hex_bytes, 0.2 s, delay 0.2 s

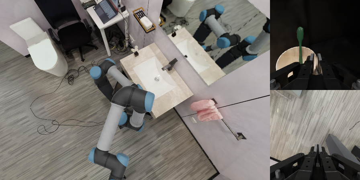R -115 1044 -293, 0 100 0, -81 0 59, 1. L -92 1679 580, -15 54 83, 98 0 18, 7. Camera 1848, 0 96 30, 100 0 0

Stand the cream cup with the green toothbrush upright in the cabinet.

800800800800800800FFF91391496D7167F8891FF5
